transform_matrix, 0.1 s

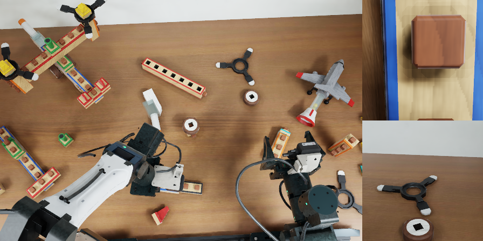R 243 -236 187, 99 6 -10, 6 -100 0, 96. L 173 98 50, -6 -23 -97, -99 15 3, 32. Camera 30 27 893, 36 -1 -93, -5 -100 -1
right matrix: 0.101 0.061 0.993 0.243 0.001 -0.998 0.061 -0.236 0.995 -0.005 -0.101 0.187; gripper: 0.096
left matrix: -0.144 -0.988 -0.061 0.173 -0.961 0.155 -0.227 0.098 0.234 0.026 -0.972 0.050; gripper: 0.032

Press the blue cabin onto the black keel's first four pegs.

left matrix: -0.146 -0.988 -0.054 0.181 -0.962 0.154 -0.227 0.095 0.232 0.019 -0.972 0.051; gripper: 0.000
